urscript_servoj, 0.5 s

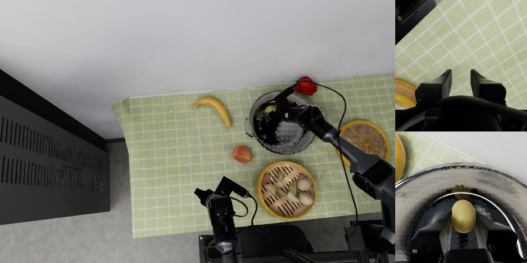R joints 31 140 -117 -3 42 7, 511 11 34, 41 24 -88, 51 -86 0, 34. L joints 5 63 -39 -2 65 40, 175 299 131, 9 1 -100, 60 80 6, 29. Camera 179 356 1058, 26 -3 -97, -9 -100 0
servoj([0.5404, 2.4504, -2.0431, -0.0542, 0.7289, 0.1187]) # right
rq_move(169) # right
servoj([0.0813, 1.0988, -0.6862, -0.0330, 1.1379, 0.6936]) # left
rq_move(180) # left

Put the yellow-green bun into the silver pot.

servoj([0.5408, 2.4630, -2.0557, -0.0543, 0.7313, 0.1191]) # right
rq_move(124) # right
rq_move(178) # left
